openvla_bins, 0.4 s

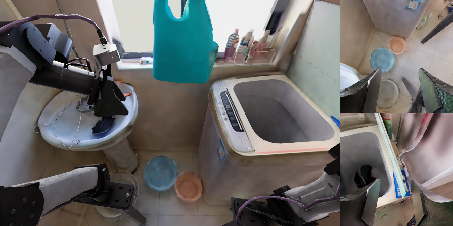R 574 -109 271, 36 -44 83, 93 12 -34, 51. L -134 -28 409, 81 17 57, 34 65 -68, 60. Camera 1034, -3 -69 -73

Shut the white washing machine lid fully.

98 131 144 106 132 111 147 128 128 128 128 128 128 177
